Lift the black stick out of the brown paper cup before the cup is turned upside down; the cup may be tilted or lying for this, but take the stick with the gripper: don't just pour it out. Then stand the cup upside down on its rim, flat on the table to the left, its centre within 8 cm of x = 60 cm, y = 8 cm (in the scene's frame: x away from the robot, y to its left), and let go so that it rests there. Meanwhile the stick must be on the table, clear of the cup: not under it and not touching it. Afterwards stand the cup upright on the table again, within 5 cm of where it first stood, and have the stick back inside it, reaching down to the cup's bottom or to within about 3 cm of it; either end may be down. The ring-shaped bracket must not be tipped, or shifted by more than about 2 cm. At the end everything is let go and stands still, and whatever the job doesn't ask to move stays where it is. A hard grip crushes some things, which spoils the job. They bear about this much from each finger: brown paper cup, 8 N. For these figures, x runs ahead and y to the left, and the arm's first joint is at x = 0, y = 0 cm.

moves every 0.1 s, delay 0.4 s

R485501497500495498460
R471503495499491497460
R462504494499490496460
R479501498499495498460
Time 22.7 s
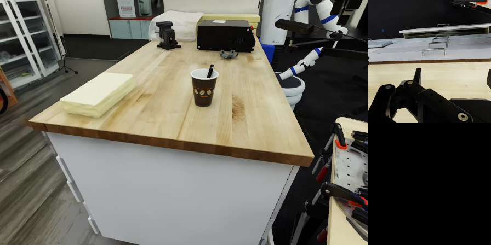C535 R614521413508598516469517407088e690453315

R480500497499494498464
R474501494499491497473
R463504493499490496483
R477503497499495498492
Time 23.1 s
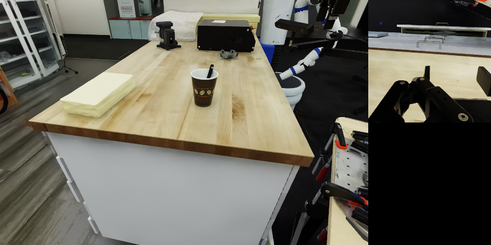C535 R603523411510598516481518403062e687449320

R481501498499495498500
R474501495499491497500
R462503493499489496500
R462504495499490496500
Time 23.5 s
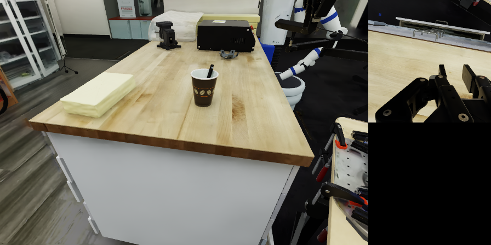C535 R592524409513598516493517402030e681445327

R467502496499490497500
R466502494499490497500
R480502497499495498500
R479502497499494497500
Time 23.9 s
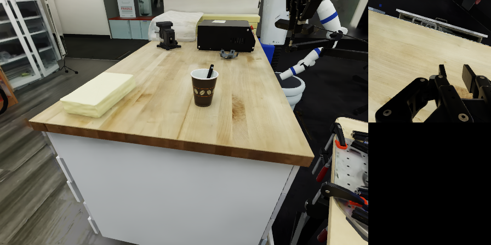C535 R579525407515597517510516402030e671440333

R474501495499491497500
R463502492499490496500
R478503497499495497500
R481501498499495498500
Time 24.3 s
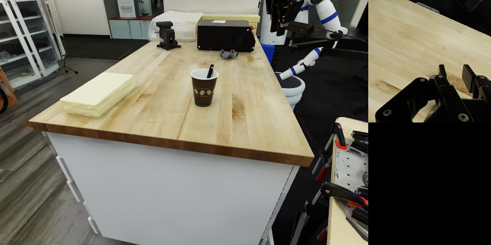C535 R569526406517597518520515403030e662438338

R475500495499491497500
R463503492499489496500
R477504497499495497500
R481501499499495498500
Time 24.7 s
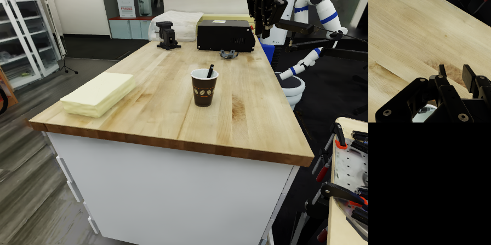C535 R558527404518596519532513406030e653437342

R475500495499491497500
R463503492499489496500
R478503497499494497500
R481500500499495498500
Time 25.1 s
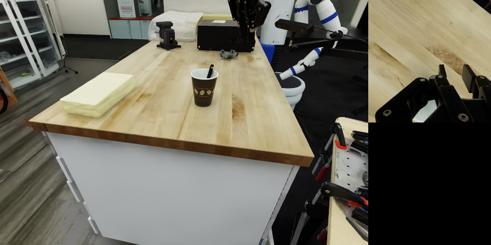C535 R547528402520596521544510411030e643437346

R475499496499491497500
R466503493499491496500
R478504497500495497500
R485500500500495498500
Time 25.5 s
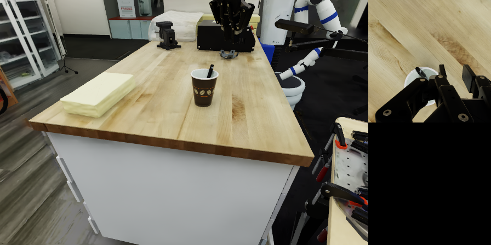C535 R535528400521595522556507417030e632439349

R486498498500494498500
R483501497500496498500
R486502499500497498500
R491500499500497498500
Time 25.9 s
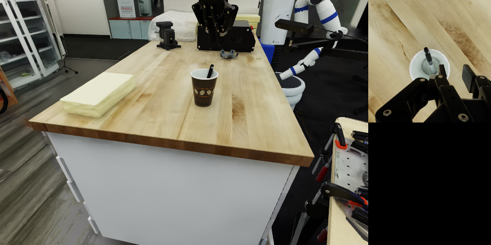C535 R525529398522595523565504424030e623442350

R493499498500497498500
R493501499
R492501500500498499500
R493501499
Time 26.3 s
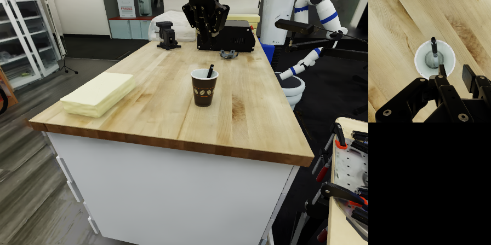C535 R520530397523594524569502427030e619443351

R493500498500498499500
R496500499
hold
hold
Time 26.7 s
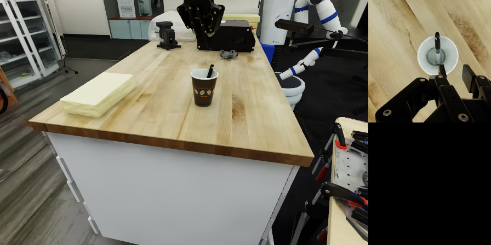C535 R517530396523594525571501430030e617444352

hold
R506510510500496500500
R512521519500493500500
R513523519500494501500
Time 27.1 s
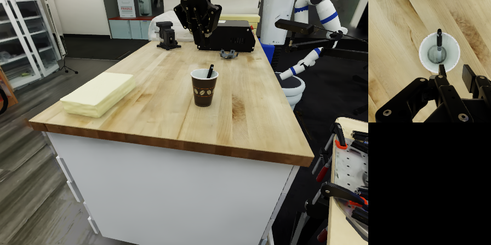C535 R515530396523594525572500431030e616445352

R513520517500494501500
R512517516500493500500
R511517516500495500500
R507517510500497501500
R504514504
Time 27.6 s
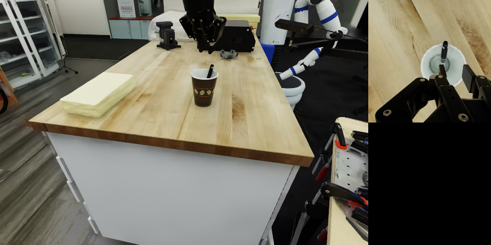C535 R519538403522594527578500437030e617444353

R505515505500498501500
R503511506
R502509503
R501508501
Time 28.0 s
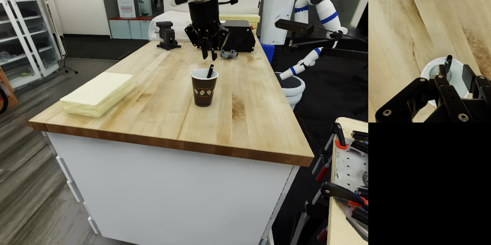C535 R523545408520594528582500442030e619444354

R500508501
R500508502
R500508502
R501508502
